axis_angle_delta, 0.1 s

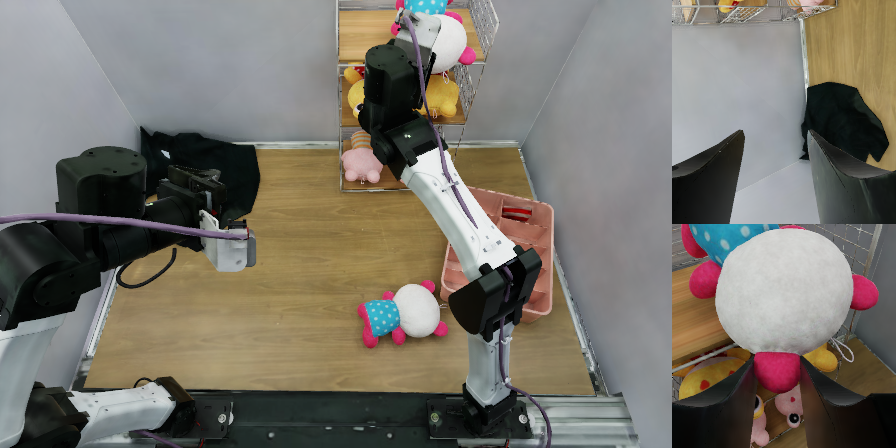R 531 -172 443, 89 -46 -1, -45 -89 -6, 30. L 251 149 451, 68 -54 -50, -52 12 -84, 50. Camera -97 -38 907, 54 2 -84, 0 -100 -2

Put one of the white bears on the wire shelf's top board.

right position: 1.7 -2.0 1.7; rotation: 0.39 -0.66 -0.64 3.9; gripper: 2.0
left position: 0.0 0.0 0.0; rotation: 0.19 0.17 0.97 0.1; gripper: 5.0
